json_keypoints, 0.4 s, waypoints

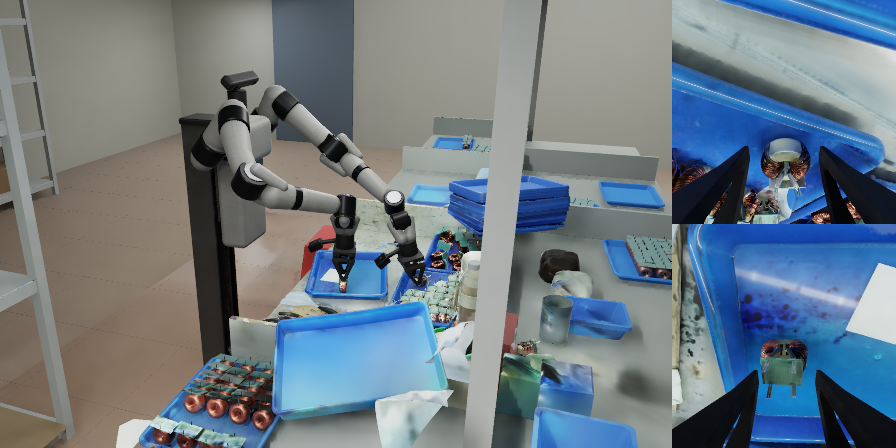R 374 -102 59, -1 -4 -100, -27 96 -3, 45. L 571 14 26, 21 13 -97, -49 87 1, 55. Camera 902 -1662 823, -31 89 -34, 94 33 0
{"right": {"points": [375.4, -97.4, 178.9, 382.6, -133.1, 59.9, 365.2, -70.2, 57.9]}, "left": {"points": [545.6, -1.8, 142.5, 552.5, 46.3, 26.6, 589.0, -19.0, 25.8]}}

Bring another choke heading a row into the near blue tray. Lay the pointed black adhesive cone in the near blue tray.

{"right": {"points": [395.0, -116.9, 221.3, 412.8, -155.9, 104.5, 398.4, -91.5, 99.5]}, "left": {"points": [536.9, 19.5, 203.2, 541.9, 65.6, 86.4, 582.8, 2.8, 87.4]}}
